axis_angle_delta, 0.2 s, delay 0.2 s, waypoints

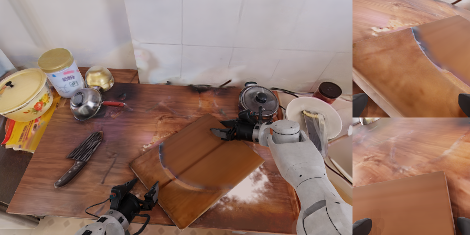R 576 -170 26, 42 78 -46, 72 -60 -36, 77. L 335 82 29, 82 -34 -45, -18 -92 36, 82. Camera 97 -37 762, 57 4 -82, 7 -100 0

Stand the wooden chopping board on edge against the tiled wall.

right position: -1.9 1.9 -0.2; rotation: 0.67 0.65 0.36 0.3; gripper: 7.8
left position: 1.3 -1.3 0.0; rotation: 0.87 0.46 -0.15 0.2
